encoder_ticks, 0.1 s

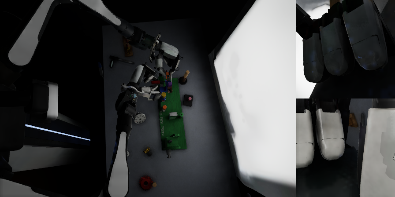R joints -27 -109 74 29 16 -167, 427 184 92, 50 10 -86, -4 -99 -13, 15, tips 34 92 67, 35 51 73, 22 72 5, 35 72 -11, 50 70 -24. L joints 57 -65 88 -4 -42 0, 494 222 90, -3 -99 -15, 100 -3 -2, 10, tips 38 -89 69, 36 -52 70, 19 -71 12, 34 -70 -2, 41 -78 -26. Camera 358 -130 866, 3 29 -96, 99 -11 0
1739,805,2895,2377,2231,148,15,34,92,67,35,51,73,22,72,5,35,72,-11,50,70,-24,2698,1310,3045,1999,1571,2054,10,38,-89,69,36,-52,70,19,-71,12,34,-70,-2,41,-78,-26

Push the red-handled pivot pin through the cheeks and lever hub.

1727,797,2900,2355,2243,158,0,34,92,67,35,50,73,22,72,5,35,72,-11,50,70,-24,2698,1310,3045,1999,1571,2054,0,38,-89,69,36,-52,70,19,-71,12,34,-70,-2,41,-78,-26
